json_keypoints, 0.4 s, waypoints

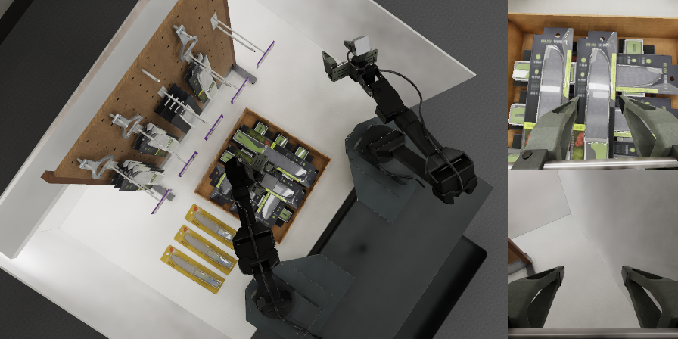R 288 -433 272, 75 -35 -56, -48 -87 -9, 68. L 231 4 90, -54 -11 -84, -15 99 -3, 53. Camera 251 54 1436, 3 -4 -100, -82 -57 0
{"right": {"points": [197.7, -391.2, 339.6, 308.8, -394.7, 276.3, 266.6, -472.0, 268.3]}, "left": {"points": [295.5, 16.7, 190.4, 225.4, 40.0, 89.0, 236.1, -32.2, 91.4]}}

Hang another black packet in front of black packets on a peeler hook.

{"right": {"points": [197.7, -391.2, 339.4, 308.9, -394.6, 276.3, 266.6, -472.0, 268.1]}, "left": {"points": [281.1, 3.5, 171.0, 214.3, 38.2, 70.5, 219.6, -35.6, 68.7]}}
